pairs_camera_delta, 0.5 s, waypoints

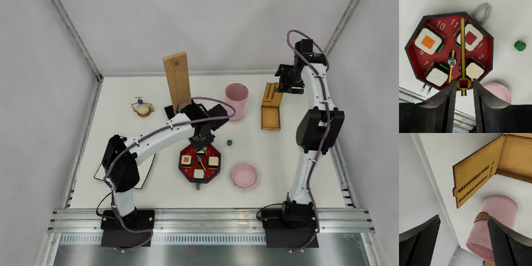R 336 -213 1016, 4 9 100, -10 99 -9, 61. L 6 47 906, -11 18 98, 80 -56 19, 21. Camera 970, -3 -49 -87

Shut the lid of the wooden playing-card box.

R: position x=+9 y=-2 z=+1 rotation rx=-0.2 ry=+3.2 rz=+0.7 grip=+1 | L: position x=-10 y=+24 z=+15 rotation rx=-6.3 ry=-4.0 rz=-3.4 grip=-21
